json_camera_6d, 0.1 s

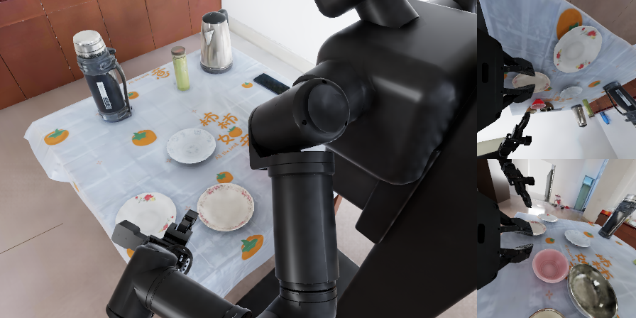R 126 -26 1088, -80 51 30, 45 18 88, 24. L -129 169 912, 14 -21 97, 40 -88 -25, 24. Camera 909, 0 -67 -75
{"right": {"position": [0.126, -0.026, 1.088], "rotation": [-0.395, -0.838, 0.376, 0.445, 0.183, 0.877], "gripper": 0.024}, "left": {"position": [-0.129, 0.169, 0.912], "rotation": [-0.907, -0.418, 0.043, 0.395, -0.884, -0.250], "gripper": 0.024}}

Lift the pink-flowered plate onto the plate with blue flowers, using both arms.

{"right": {"position": [0.103, 0.004, 1.081], "rotation": [-0.408, -0.833, 0.373, 0.408, 0.199, 0.891], "gripper": 0.023}, "left": {"position": [-0.111, 0.185, 0.920], "rotation": [-0.931, -0.363, 0.024, 0.344, -0.900, -0.269], "gripper": 0.023}}
